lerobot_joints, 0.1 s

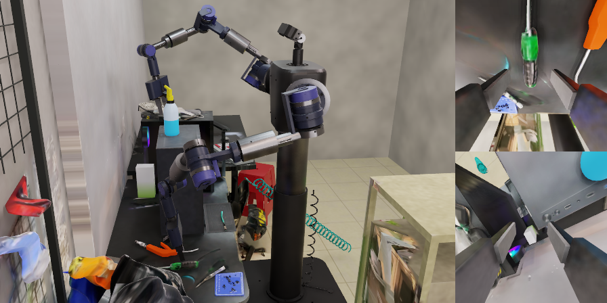R joints 37 62 -58 -66 143 81 -122, 531 -384 535, -17 0 -99, 49 87 -8, 44. L joints 13 69 35 -70 -106 51 -60, 458 227 76, -20 0 -98, 1 -100 0, 57. Camera 431 1775 1091, -10 -93 -34, -99 11 0
{"right_j1.pos": 36.6, "right_j2.pos": 62.2, "right_j3.pos": -58.3, "right_j4.pos": -66.2, "right_j5.pos": 143.1, "right_j6.pos": 81.2, "right_j7.pos": -121.9, "right_grip.pos": 49, "left_j1.pos": 13.4, "left_j2.pos": 69.3, "left_j3.pos": 35.5, "left_j4.pos": -70.1, "left_j5.pos": -105.7, "left_j6.pos": 51.4, "left_j7.pos": -59.6, "left_grip.pos": 63}

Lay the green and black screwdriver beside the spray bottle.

{"right_j1.pos": 36.5, "right_j2.pos": 62.2, "right_j3.pos": -58.3, "right_j4.pos": -66.5, "right_j5.pos": 143.2, "right_j6.pos": 81.2, "right_j7.pos": -121.7, "right_grip.pos": 50, "left_j1.pos": 14.7, "left_j2.pos": 70.0, "left_j3.pos": 35.8, "left_j4.pos": -68.8, "left_j5.pos": -105.4, "left_j6.pos": 50.5, "left_j7.pos": -59.2, "left_grip.pos": 64}
